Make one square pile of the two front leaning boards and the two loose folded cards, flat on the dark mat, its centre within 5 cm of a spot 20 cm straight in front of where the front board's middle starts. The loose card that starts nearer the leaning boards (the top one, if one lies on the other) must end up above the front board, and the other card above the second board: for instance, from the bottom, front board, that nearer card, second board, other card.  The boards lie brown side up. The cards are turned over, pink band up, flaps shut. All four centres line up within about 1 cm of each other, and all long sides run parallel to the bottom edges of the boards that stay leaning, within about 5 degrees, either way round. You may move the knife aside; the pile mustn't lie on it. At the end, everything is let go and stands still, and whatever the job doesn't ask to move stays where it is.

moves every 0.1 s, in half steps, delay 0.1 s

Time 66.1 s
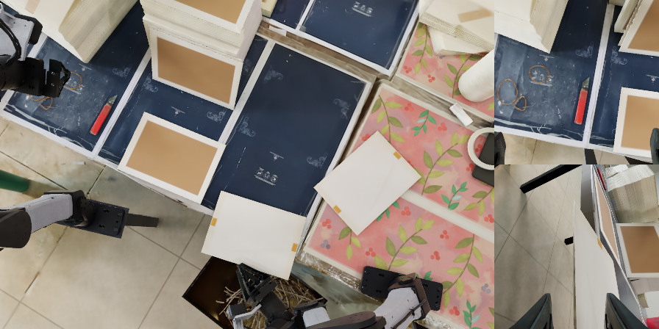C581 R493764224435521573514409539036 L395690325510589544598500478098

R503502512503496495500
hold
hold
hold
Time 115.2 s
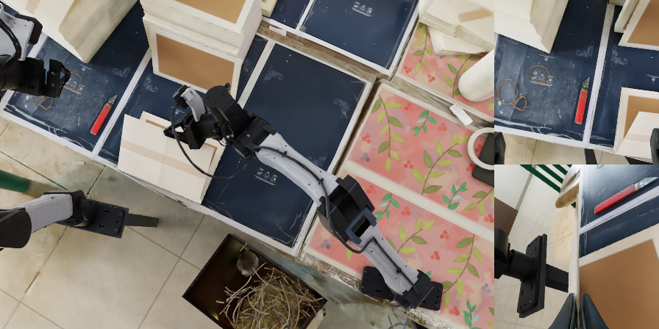C581 R448738306407536496524570568006 L395690325510589544598500478098

R520594542503504495500
R517580530502504493500
R514572525502502493509
R511564524505502494500
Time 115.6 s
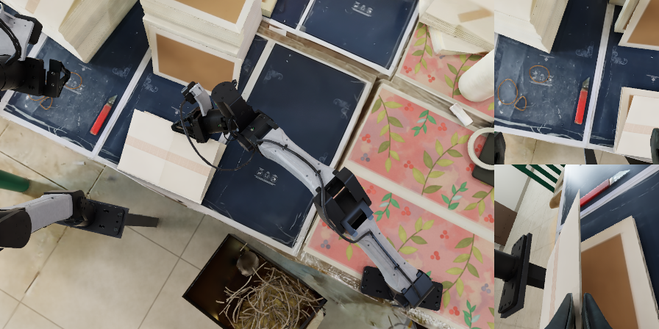C581 R450746310407536497525570566008 L395690325510589544598500478098

R510564522505502494500
R509554518505502494500
R509546516505502496509
R508542514508500498500
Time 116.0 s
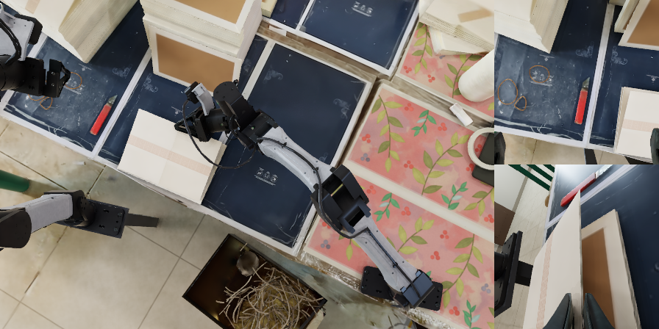C581 R451751312407537497526570566010 L395690325510589544598500478098

R508544514505500496500
R508544514
R508540514
R508532514
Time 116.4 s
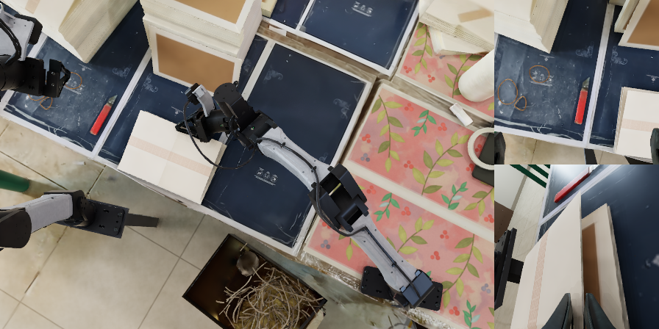C581 R451755312407538497527570566011 L395690325510589544598500478098

R508524514
R506520513506502498500
R506518513506502498500
R508518512
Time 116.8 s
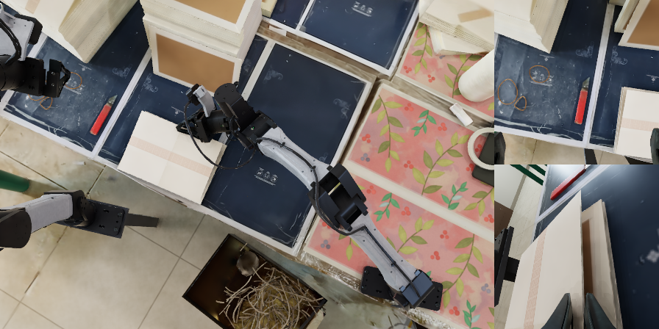C581 R451756313408538497527570566011 L395690325510589544598500478098

R508516512
R505516511
R504516507
R504512505
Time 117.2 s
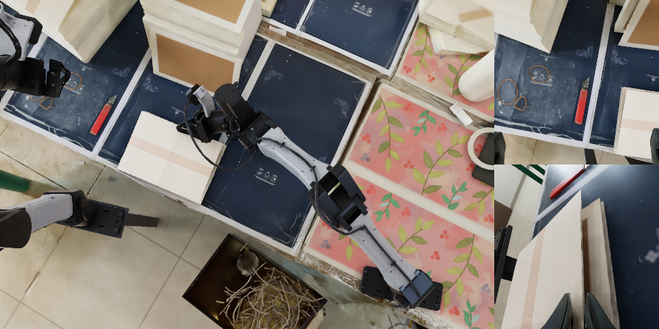C581 R451758313408538497526569567011 L395690325510589544598500478098

R502504506502502499509
hold
hold
R501496502
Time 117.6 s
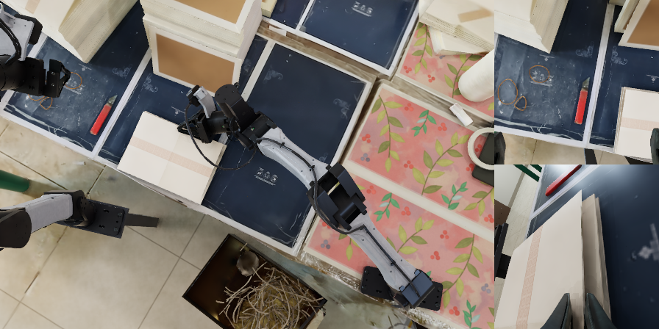C581 R452759313408539497527568568011 L395690325510589544598500478098

R501494502
R501494502
R501494502
R501494502
R501496502
R501494502
R501494502
R500496500
R500496500
R500496500
R502496499
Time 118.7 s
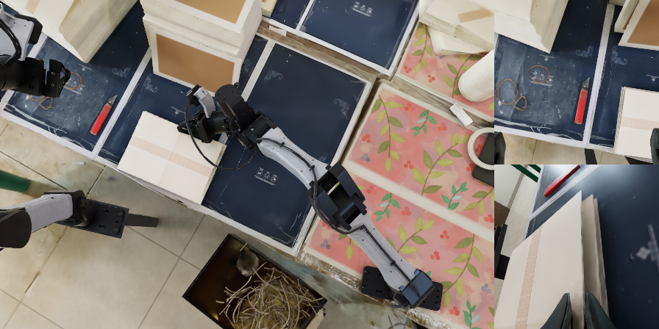C581 R452759313408539498527568568011 L395690325510589544598500478098

R502496499
R501496498
R500496500
R500494500
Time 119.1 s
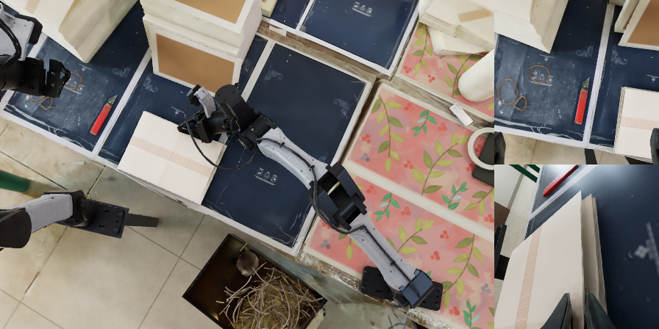C581 R452760313408539498527569567011 L395690325510589544598500478098

R500492500
R500492500
R500492500501500502514
R500492500501500502510
R500494500
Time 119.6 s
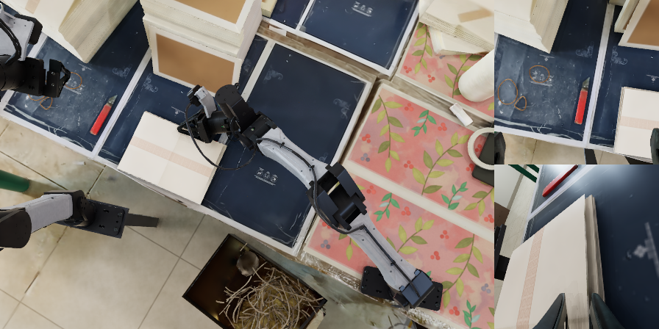C581 R452759313408538498527569568020 L395690325510589544598500478098

hold
R500496500
hold
R500496500
R505496503
R507496504
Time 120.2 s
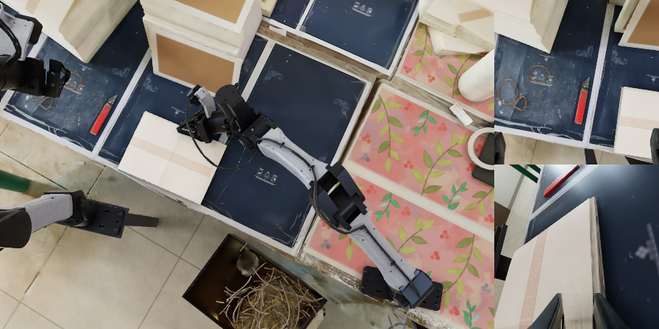C581 R452759313408538498527569568022 L395690325510589544598500478098

R518492511
R528490517
R540476516
R544454508
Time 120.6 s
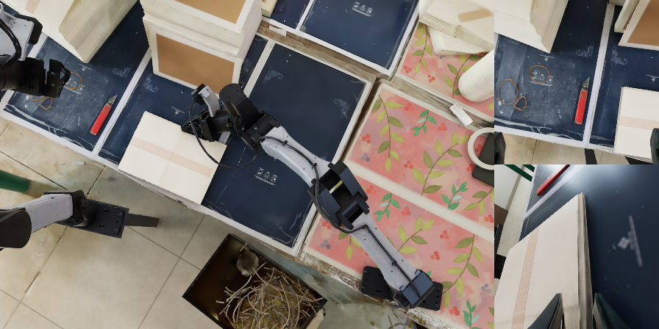C581 R455761315408540499530569566021 L395690325510589544598500478098

R548430494506494505500
R549410484508492506500
R538412479510490507500
R527428480511490509500
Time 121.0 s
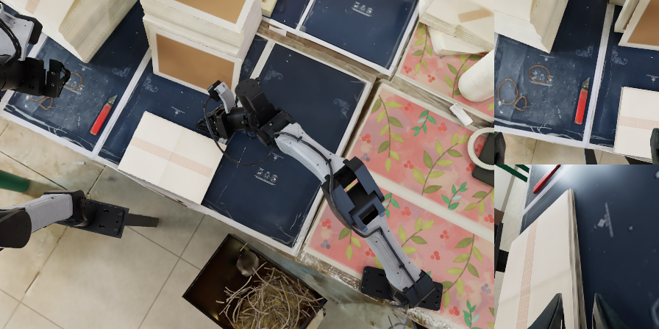C581 R467754315409542500533570564021 L395690325510589544598500478098

R544448471509490508510
R567464458506490505510
R591458453504492505515
R601440452509492508510
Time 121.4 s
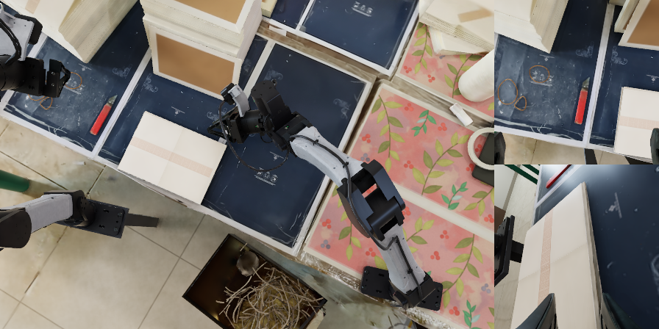C581 R476750310410543500533570564033 L395690325510589544598500478098

R602432450509490510514
R602434448509490510510
R601442446509488508514
R602448443509488508509
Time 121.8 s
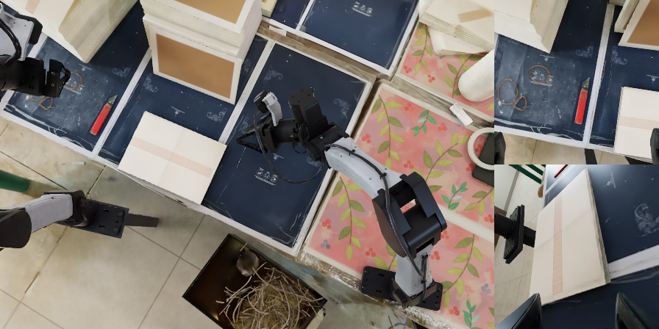C581 R495743303409542501533570563052 L395690325510589544598500478098

R563460459509488508500
R522472475509488508500
R496484487506488507500
R491494484503488503500
